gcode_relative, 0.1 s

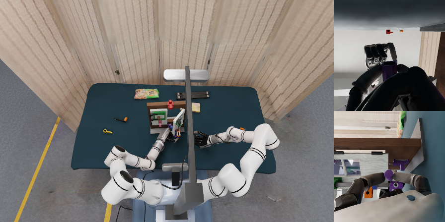R 388 -147 92, 56 83 -1, 1 -1 -100, 13, tips 14 97 113, 5 114 148, -8 78 94, -25 82 77, -43 76 77. L 375 -41 64, -2 -99 -10, 100 -2 1, 22, tips 18 96 115, 44 116 141, 34 75 79, 51 74 70, 61 80 51. Camera -129 49 1255, 51 -2 -86, -2 -100 0

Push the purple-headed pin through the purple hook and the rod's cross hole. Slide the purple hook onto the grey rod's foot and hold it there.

T1 G91 G1 X0.0 Y0.0 Z0.0 A0.0 B0.0 C0.0 S0.0
T2 G91 G1 X0.0 Y0.3 Z-1.1 A0.5 B-0.1 C0.4 S0.0
